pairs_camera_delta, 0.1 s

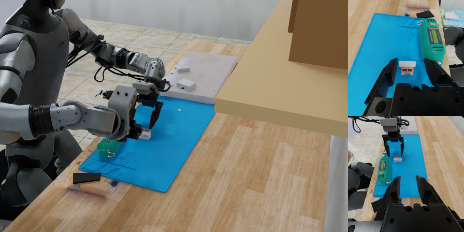R -98 33 940, 28 12 95, 93 20 -30, 32. L -97 21 1133, -25 93 -27, -95 -19 24, 56. Camera 648, 0 -86 -51

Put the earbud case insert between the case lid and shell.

R: position x=+0 y=+0 z=+0 rotation rx=+0.0 ry=+0.0 rz=+0.0 grip=+1 | L: position x=+3 y=-2 z=-5 rotation rx=-0.8 ry=+0.6 rz=-0.9 grip=+1
